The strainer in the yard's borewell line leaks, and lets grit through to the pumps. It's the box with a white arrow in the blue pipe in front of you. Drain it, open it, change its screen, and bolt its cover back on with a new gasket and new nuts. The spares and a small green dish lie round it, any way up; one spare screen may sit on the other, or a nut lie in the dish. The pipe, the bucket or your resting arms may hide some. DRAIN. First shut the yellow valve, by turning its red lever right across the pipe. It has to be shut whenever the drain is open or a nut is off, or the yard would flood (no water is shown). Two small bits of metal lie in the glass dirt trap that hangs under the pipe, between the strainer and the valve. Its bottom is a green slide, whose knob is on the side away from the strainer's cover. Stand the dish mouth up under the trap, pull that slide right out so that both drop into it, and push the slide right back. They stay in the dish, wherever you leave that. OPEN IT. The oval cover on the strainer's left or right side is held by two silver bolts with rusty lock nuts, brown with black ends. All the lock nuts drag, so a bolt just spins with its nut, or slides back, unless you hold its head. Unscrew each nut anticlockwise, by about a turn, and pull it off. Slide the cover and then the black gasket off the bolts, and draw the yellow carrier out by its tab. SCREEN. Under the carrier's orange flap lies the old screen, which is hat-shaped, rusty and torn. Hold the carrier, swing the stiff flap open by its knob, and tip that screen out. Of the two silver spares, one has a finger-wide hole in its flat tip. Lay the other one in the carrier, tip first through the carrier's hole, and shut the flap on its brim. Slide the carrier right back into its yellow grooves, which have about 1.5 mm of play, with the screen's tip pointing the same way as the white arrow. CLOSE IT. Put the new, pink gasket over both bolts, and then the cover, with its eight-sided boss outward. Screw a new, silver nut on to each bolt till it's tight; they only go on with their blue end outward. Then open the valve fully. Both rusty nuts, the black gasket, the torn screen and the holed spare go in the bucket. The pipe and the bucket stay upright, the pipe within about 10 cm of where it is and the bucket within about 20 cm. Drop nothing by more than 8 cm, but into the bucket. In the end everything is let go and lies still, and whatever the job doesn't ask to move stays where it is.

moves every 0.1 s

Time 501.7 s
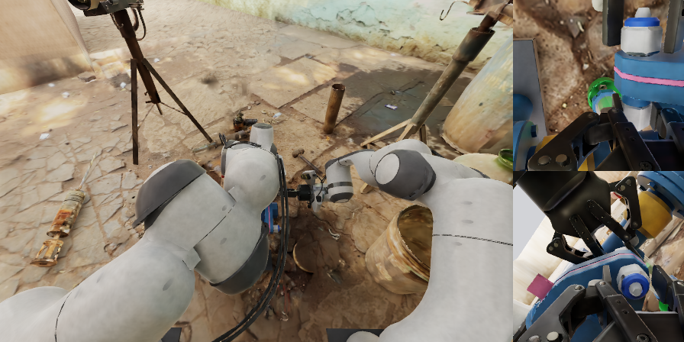C550 R516687374400499498498578563046e594585313 L502692372496598479503480402029e482571282

R499506496574498503500 L505499499
R499506496573498503500 L505499499
R500507497573498503500 L505499499
R500507498573498503500 L505499499
R500507499574498503500 L505499499
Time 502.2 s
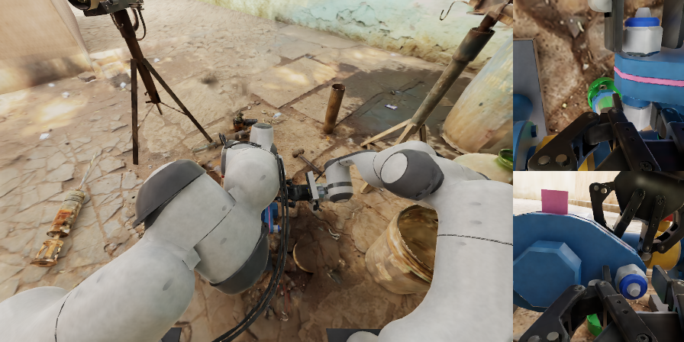C550 R516687373400499496497482598046e597586312 L502692372496598479503480402029e482571282

R500507499574499503500 L505499499
R500507499574499503500 L505499499
R500507499551499502500 L505499499
R500506498528498502500 L505499499
R500506497512498501500 L505499499
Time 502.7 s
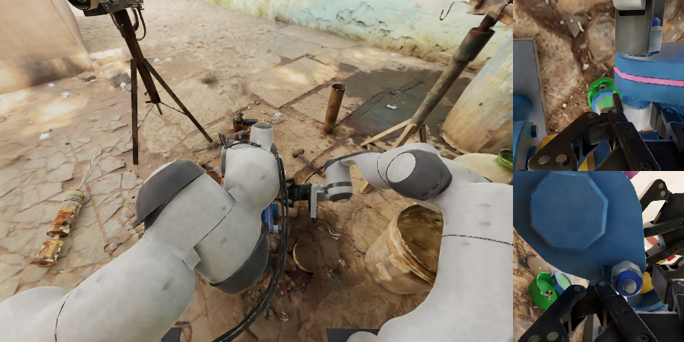C550 R516687373400500496498423563046e600587312 L502692372496598479503480402029e482571282

R499506498505498501500 L505499499
R499506498 L505499499
R499507498 L505499499
R500506500 L505499499
R501505501 L505499499
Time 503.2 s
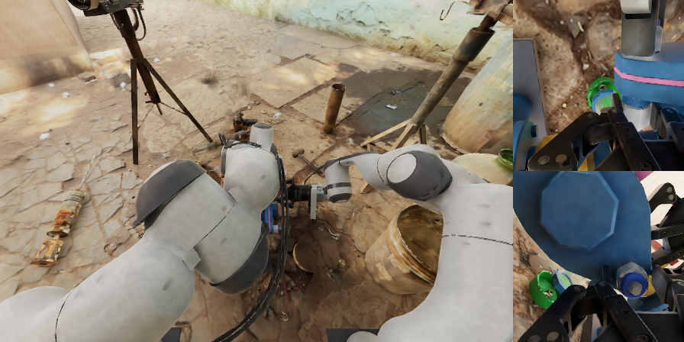C550 R516688372400500495497420560046e600588312 L502692372496598479503480402029e482571282

R501503502499500500460 L505499499
R500501502499500500460 L505499499
R499499501499500500460 L505498499
R499499500499500500467 L505499499
R499500499499500499470 L505499499
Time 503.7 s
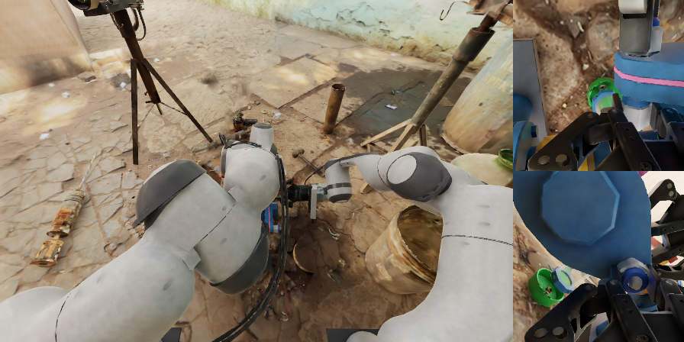C550 R516689373400499495498419559030e601590312 L502692372496598479503480402029e482571282

R499500499499500499470 L505499499
R499500499499500499470 L505499499
L505499499
L505499499
L505499499
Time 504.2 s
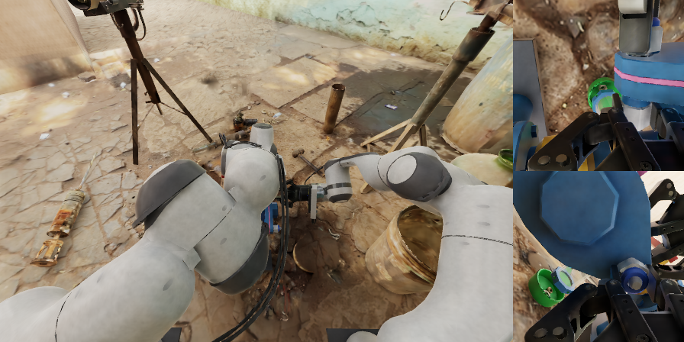C550 R516689373400499495498420560030e601590312 L502692372496598479503480402029e482571282

L505499499
L505499499
L505499499
L505499499
L505499499
L505499499
L505499499
L505499499
L505499499
L505499499
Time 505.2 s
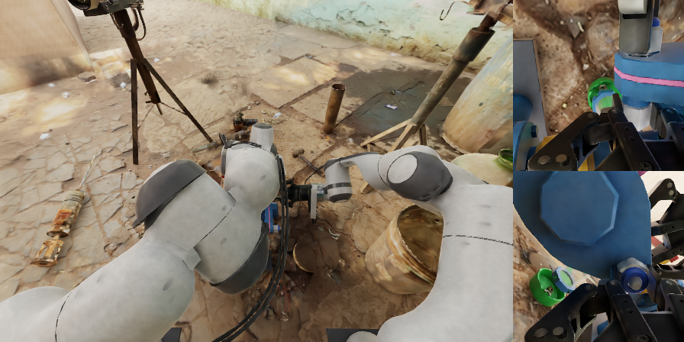C550 R516689373400500495497420560030e601589312 L502692372496598479503480402029e482571282

L505499499
L505499499
L505499499
L505499499
L505499499
L505499499
R498500499492499501490 L505499499
R498500499484499500490 L505499499
R498500499463499500490 L505499499
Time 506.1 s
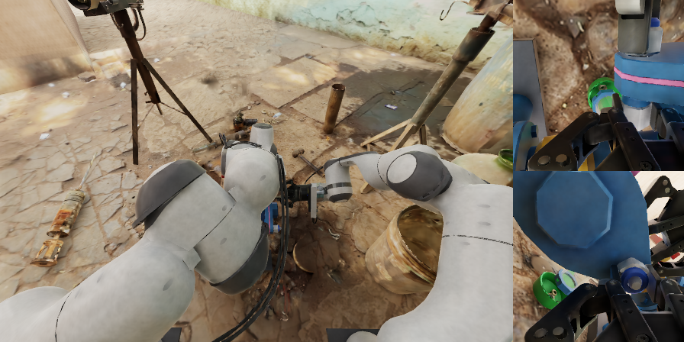C550 R516689373400501495496427568030e600588312 L502692372496598479503480402029e482571282

R498500499445499499490 L505499499
R498500499432500499490 L505499499
R499500499426500499490 L505499499
R499500499424499499490 L505499499
R499500499423499499490 L505498499
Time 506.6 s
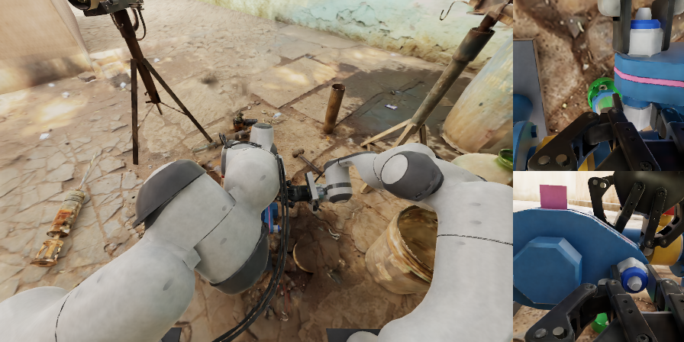C550 R516689373400499496496504600030e597588312 L502692372496598479503480402029e482571282

R499500500445499499490 L505498499
R499500500468499500490 L505498499
R499500500485499500490 L505498499
R499500500492500501490 L505498499
R500500500495500501490 L505498499
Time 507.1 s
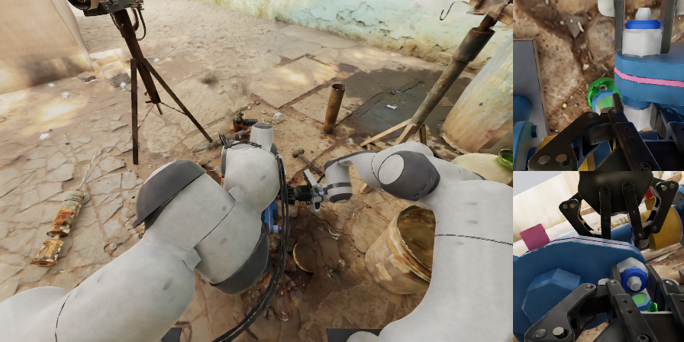C550 R516689373400500496496537593030e596587313 L502692372496598479503480402029e482571282

R500500500496500501490 L505498499
R500501500497500501490 L505498499
L505498499
L505498499
L505498499
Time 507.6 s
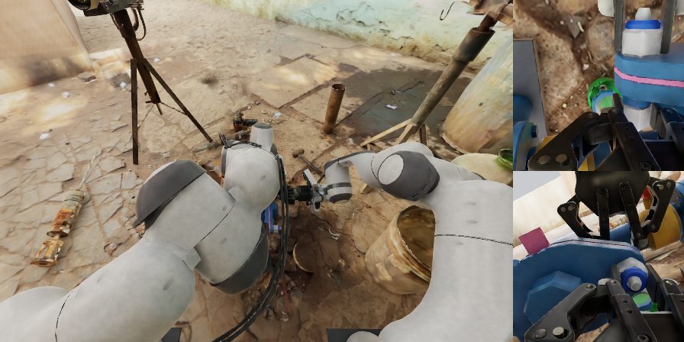C550 R516689373400499496496541591030e596587313 L502692372496598479503480402029e482571282

L505498499
L505498499
L505498499
R499501500493499501490 L505498499
R499501500485499500490 L505498499
R499501500465499500490 L505498499
R499501500449500499490 L505498499
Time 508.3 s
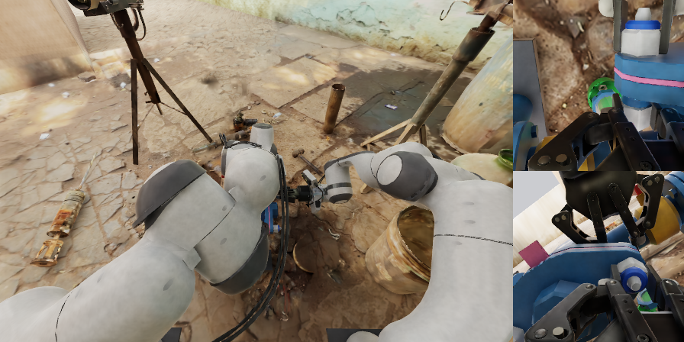C550 R516689373400499496496560580030e596588313 L502692372496598479503479402029e482571282

R499500500438500498490 L505498499
R499500500433500498490 L505498499
R499500501451500498490 L505498499
R499499502471500498468 L505498499
R499499504487501498468 L505498499
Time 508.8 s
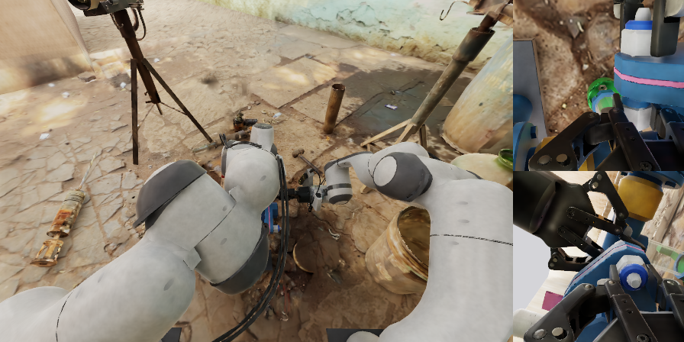C550 R516689372400497496496595532032e594588313 L502693372496598479503479402028e482571282

R500499505494501499468 L505498499
R500499505497501499490 L505498499
R500499505 L505498499
R500499505 L505498499
R500499505 L505498499
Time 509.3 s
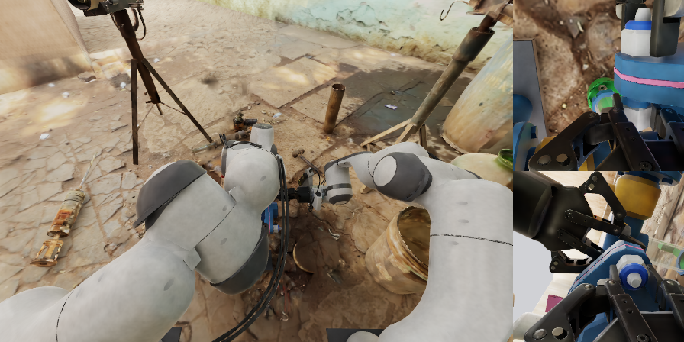C550 R516689371400497496496596527032e594588313 L502693372496598479503479402028e482571282

R500499505 L505498499
R500500505 L505498499
R500500505 L505498499
R500500505 L505498499
R500500505 L505498499
R500500503 L502499499500500501490
R500500501500501501490 L499500499
L499500499500500500514
L499500499500500500508
L499500499500500500508
hold
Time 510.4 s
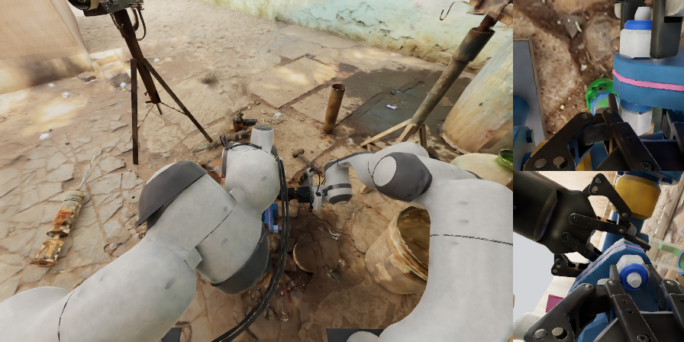C550 R516689371400497496496596526032e594588313 L502694371495598479503479402036e482572283

L500494501
L501492502
L501492501
L500492500
L499493499
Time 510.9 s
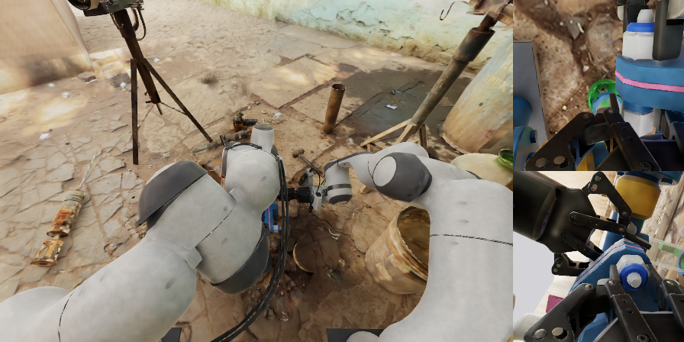C550 R516689371400497496496596526032e594588313 L502694372496598480502480402036e482572283

L498495498
L498497497
L497499496
R500500501500501500516 L497492497
R500500501500501500516 L497484499
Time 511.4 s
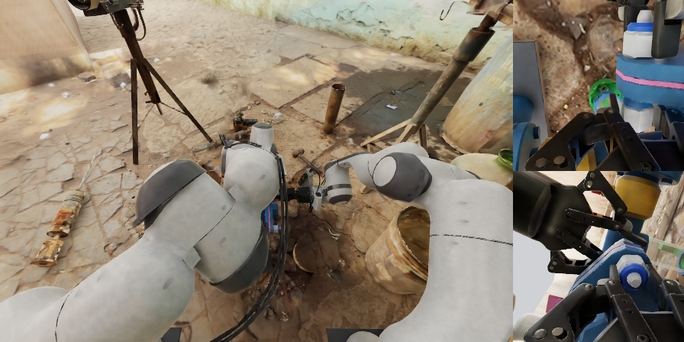C550 R515689371400497496496597526034e594588313 L502692373496598480503480402036e482571283

R500500501500501500516 L497477501
R501500500501500500511 L497472501
R502499500 L496468501
R502499501 L496465502
R508499501 L496459503499501503500
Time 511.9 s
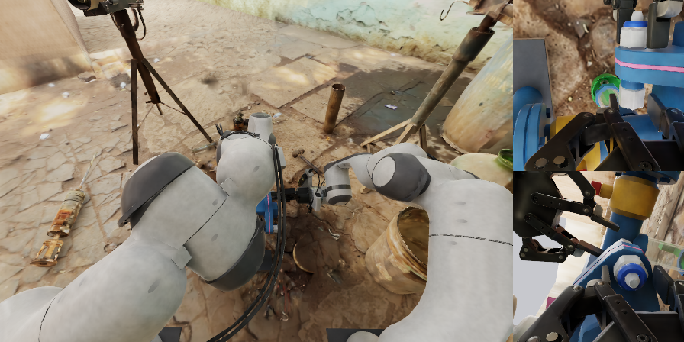C550 R515689371400496497496597524048e594588313 L502682375498598480503480402036e480566282

R514499501 L496455504499501503500
R517499501 L497457505499500503500
R527496501 L489459508500500503500
R535492501 L481462510502500504500
R537489500 L478467510502500505500
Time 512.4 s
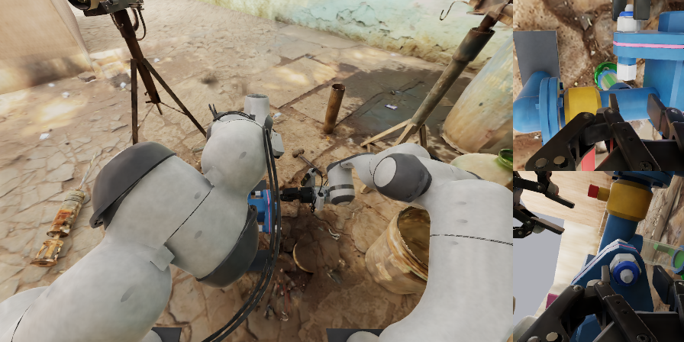C550 R520690373400497498497597525048e595588313 L498666379497598482503482402036e477560281

R542485498 L470477509504500505500e489481497
R545482497 L462486507505500504500e489481495
R545480497 L458493507506500504500
R546479497501498500539 L454496508507500503500
R546479496501497500539 L453497509507501503500
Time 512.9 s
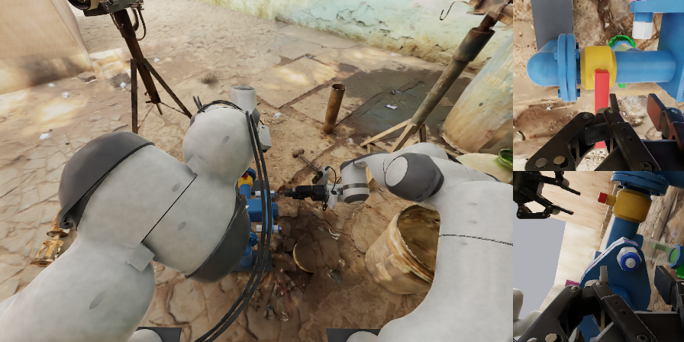C550 R533686374400496499496596526056e601587311 L484662384494599488505488401036e474554280

R543480495500497500536 L457497508507502503500
R534484495500497500526 L469497505506502503500
R523488494500497500517 L475496504505502503510
R513491493500497499507 L479496504505502503509
R508493493500497499500 L480496504505502503507
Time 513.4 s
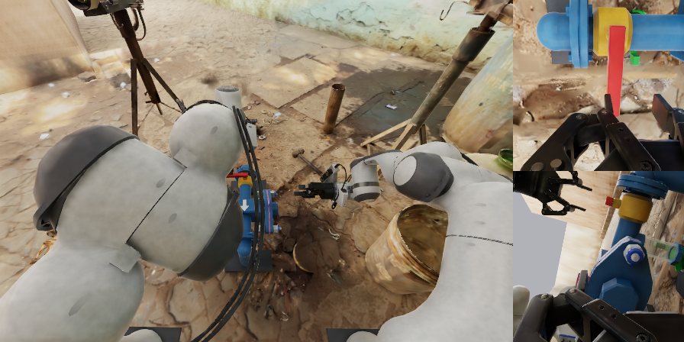C550 R541683374400496499496596526088e604586310 L471661386493600494505494400045e472551280

R507493493500497499500 L482496504504502503500
R507493493500497499500 L485496503504502503500
R507493493500497499500 L488496503504502503500e495492497
R507493494 L490495503503502503500e495492497
R506494496 L491495503503501502500
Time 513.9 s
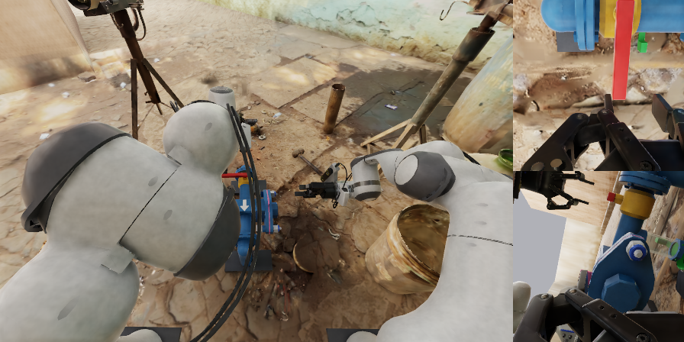C550 R542682373400497497496596526088e604585310 L466661387491600497504497400045e471550279

R505496497 L492496503503501501500
R502499497 L492496504503501501500
R500500497 L494497503502501501500
R499501498 L496497503
L498496503
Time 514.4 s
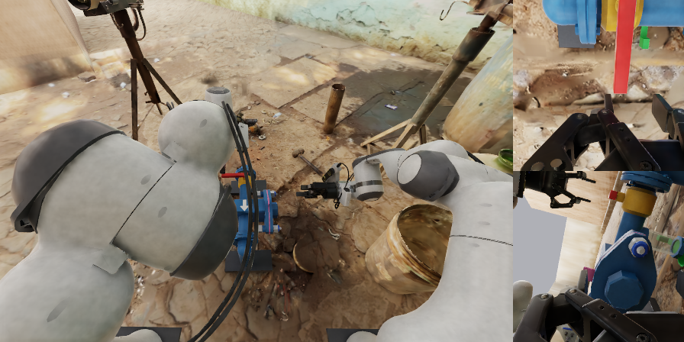C550 R543681372400497496496597525088e605584309 L464661388491600498505498400045e470549279

L499496504502502501500
L499496504502502501500
L500497502
hold
hold
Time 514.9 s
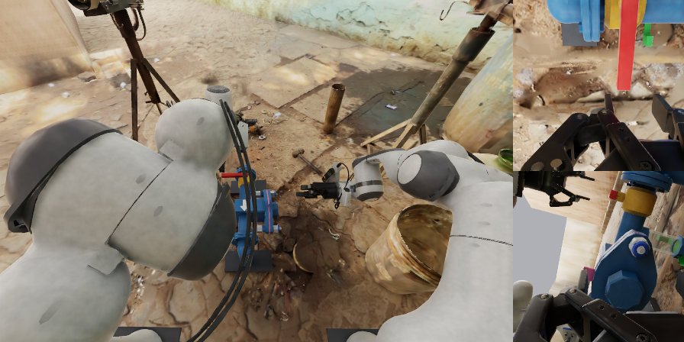C550 R543681372400497496496597525088e605584309 L463660389490599500504500400045e469548279

hold
hold
hold
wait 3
L499513500
L498525499
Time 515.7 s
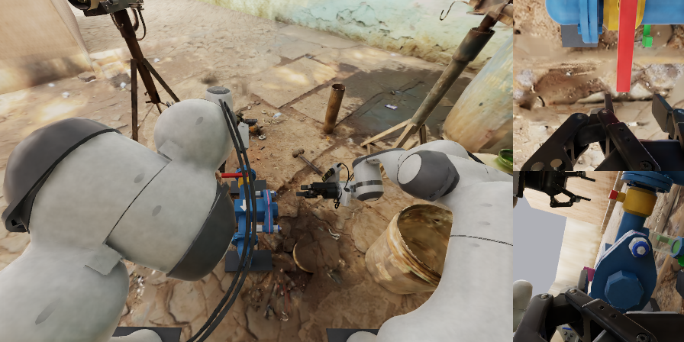C550 R543681372400497496496596526088e605584309 L463661388490600500503500400045e469548279

L497534498
L497540499
L497540502
L499540504
L499529506
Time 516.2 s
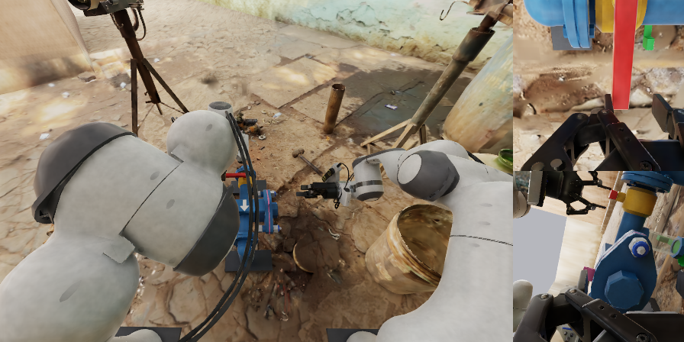C550 R543681372400497496496596526088e605584309 L463672386490599499503499400045e470551281

L499519506
L500511507
L501506508
L502505507
L502505507
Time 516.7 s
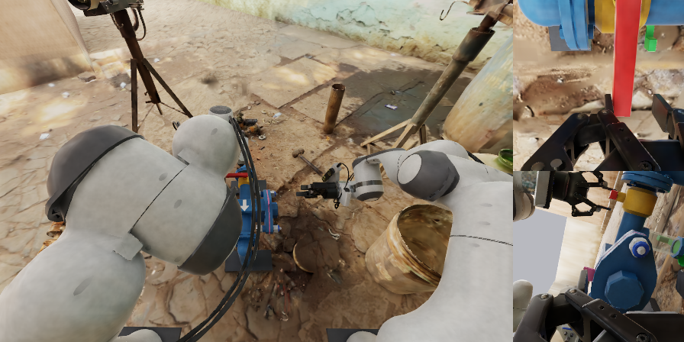C550 R543681372400497496496596526088e605584309 L463675386490599499503500400045e471553282

L501505507501499499460
L499504506501499500460
L499503505501500500460
L499501502500500501468
L499502497499500501477
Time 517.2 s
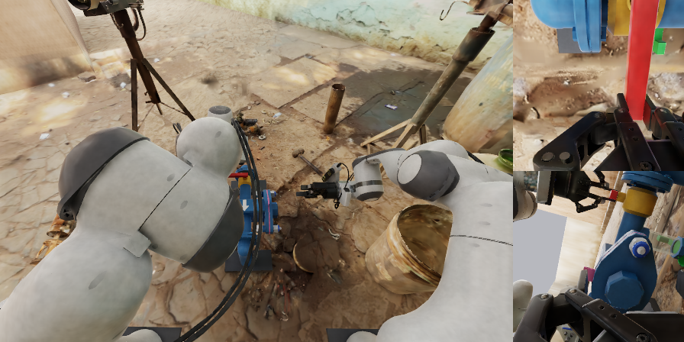C550 R543681372400497496496596526088e605584309 L463676389491600501504502400020e472555283

L499502495499500500480
L499502495499500500480
L499502495499500500480
L499502495
L499502495
L499502495
L499502495
L499502502499507501490
L499502508499514501490
L500502515499520501490
L502502521499523500490
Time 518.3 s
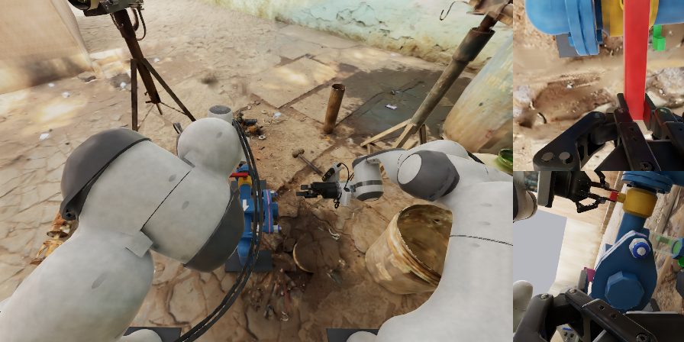C550 R543681373400497497496596526088e605584309 L463676390491600502492501400020e472556284

L504501526499525500490
L505501527499526500490
L508501528500526501490
L510501528500526501490
L512502528500526501490e485509520
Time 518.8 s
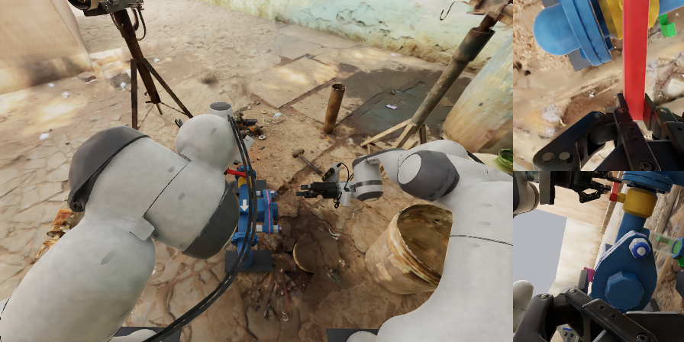C550 R543681373400497497496596526088e605584309 L464676397492600503463500407020e469558288

L514502528501526501490e485509520
L517502528501526501490
L519502528501526500490
L522502527501526500490
L524502526502526500490
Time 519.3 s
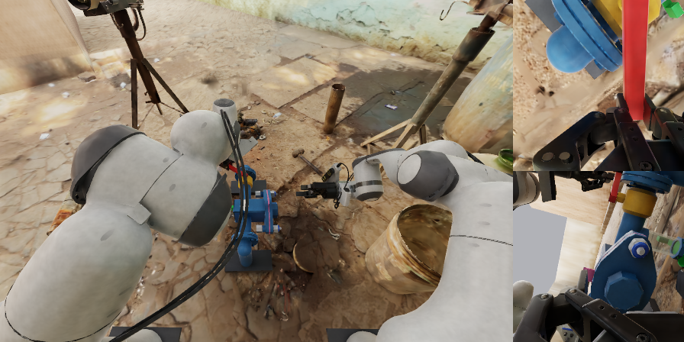C550 R543681373400497497496596526088e605584309 L467676403493600505436499423020e466560292

L526502524502525500490
L528502523501525500490
L531502522501525500490
L533502520501525499490
L535502518501525499490
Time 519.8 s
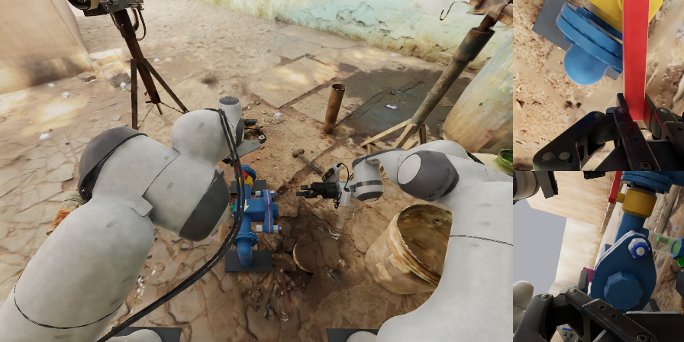C550 R543681373400497497496596526088e605584309 L472676408494600507416499446020e464563295

L536502516501525499490
L538502513501524499490
L539502511500524498490
L534502508500517498490
L534502505500515498490
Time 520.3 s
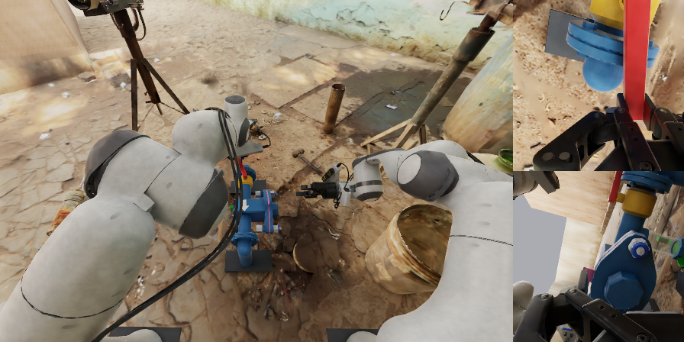C550 R543681373400497497496596526088e605584309 L478676412496599509404498472020e463565297

L534502503500514498490
L534502502500514498490
L531502501500510497490
L530502500499509497490
L531502499499510497490
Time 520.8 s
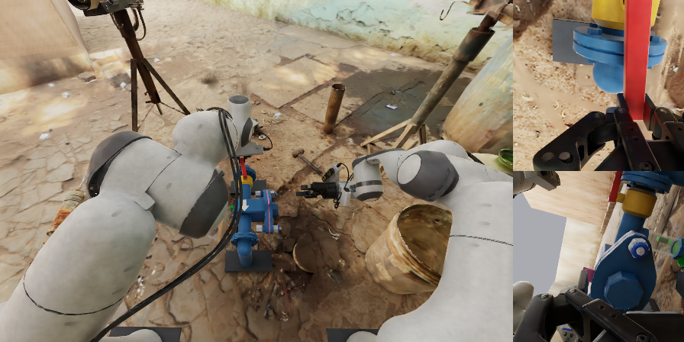C550 R543681373400497497496596526088e605584309 L482676413496599510401498486020e463566298

L532502498499510497490
L532502497499511497490
L530502497499508497490
L527502496499505497490
L525502496499502497490
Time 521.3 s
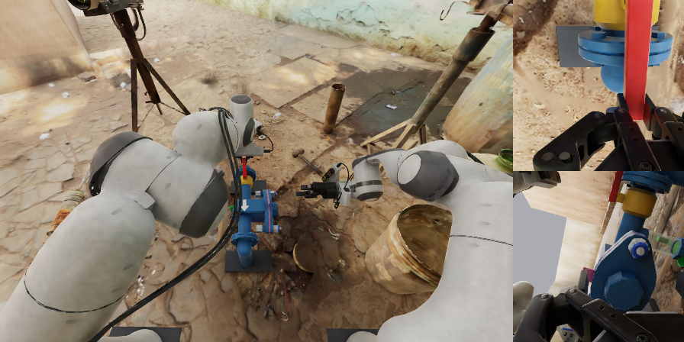C550 R543681373400497497496596526088e605584309 L485676413497599510400498497020e463567298

L524502496499501497490
L523502496499501497490
L523502496499500497490
L523502496499500497490
L522502496499500497490
L522502496499500497490
L522502496499500497490
L522502496499500497490
L522502496499500497490
L522502496499500497490
L522502496499500497490
L522502496499500497490
L522502496499500497490
L500500500500500500490
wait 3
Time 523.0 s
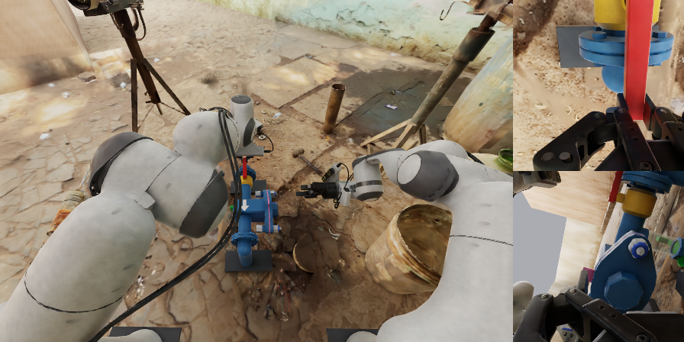C550 R543681373400497497496596526088e605584309 L485676413497599510400498498020e463567298

L500500500500500500522
L500500500500500500522
L500500500500500500522
L500496504501500500514
L500489508502500500505
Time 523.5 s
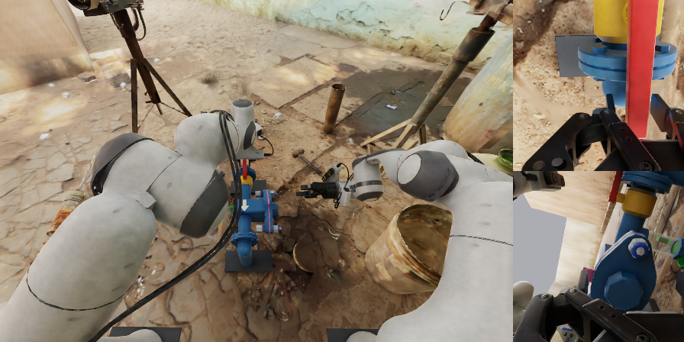C550 R543681373400497497496596526088e605584309 L485680411497600508400497499042e463567299

L500486510503499499500
L502487508503499499500
L502491505
L502496501
hold
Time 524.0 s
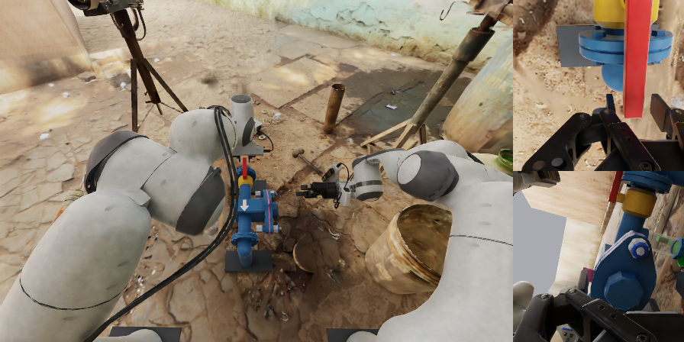C550 R543681373400497497496596526088e605584309 L485676413498599510400498498042e462566299

L500502499
L499503499
L498494499
L498487499
L496471496
L493458493
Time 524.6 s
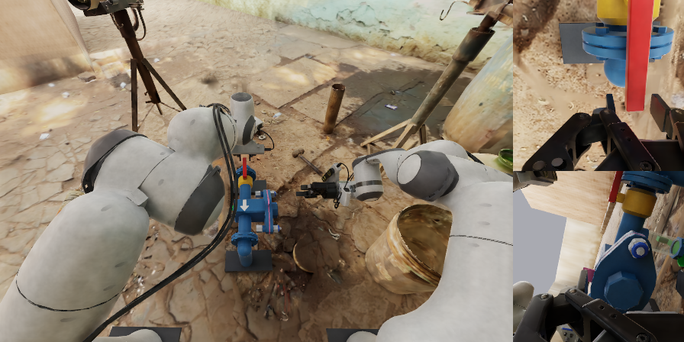C550 R543681373400497497496596526088e605584309 L486672414498599512400498498042e461564298

L489445487
L485439480
L484436475497499501540
L484436473496500501540
L488456476496500501540
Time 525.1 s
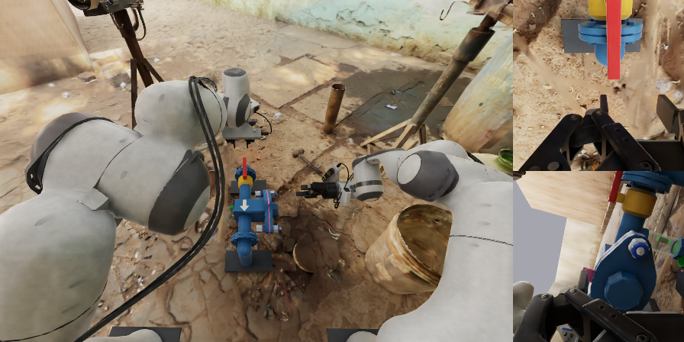C550 R543681373400497497496596526088e605584309 L482653413498599513400498498054e458553293

L492476480497500501534
L494493484497500501525
L496502487497500501515
L496503490497500502506
L497501492
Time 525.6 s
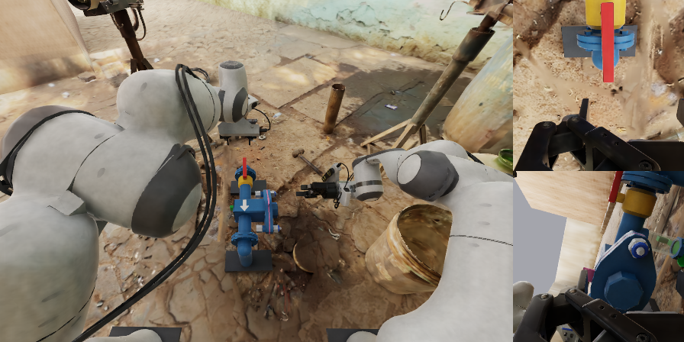C550 R543681373400497497496596526088e605584309 L481647409498599511400498498087e457548289

L498498494
L499498497
L499498499
hold
hold
